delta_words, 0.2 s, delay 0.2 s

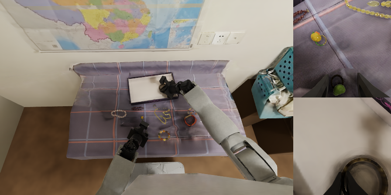R 98 841 449, -59 74 32, 48 1 88, 8. L -27 846 186, 29 73 62, 87 7 -49, 39. Base. Head 0 65. Camera 859, 0 90 43, 100 0 0

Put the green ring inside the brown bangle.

R left 1 away 1 tipaway 0 open 14 L right 3 down 1 tipaway 0 close 13 B500500500
